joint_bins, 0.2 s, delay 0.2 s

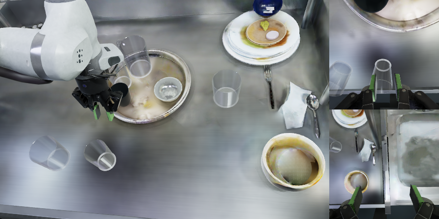R joints -3 -64 -7 -160 -3 125 -7, 346 -361 404, 49 0 -87, 1 -100 0, 87. L joints 2 -5 -1 -148 7 136 1, 404 329 134, -12 8 -99, -8 -99 -7, 35. Camera 0 -1 721, 57 21 -79, 13 -98 -17

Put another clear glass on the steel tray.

128 128 128 128 128 128 128 255 128 125 128 121 126 129 127 103
